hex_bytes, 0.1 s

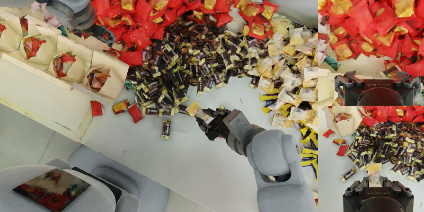R 122 852 106, -38 84 39, 73 2 68, 28. L -201 886 345, 0 100 0, 94 0 -33, 102. Camera 960, 0 99 15, 100 0 0

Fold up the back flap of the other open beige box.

8747C484D81180A7BDD3E7E97FC878800800800000
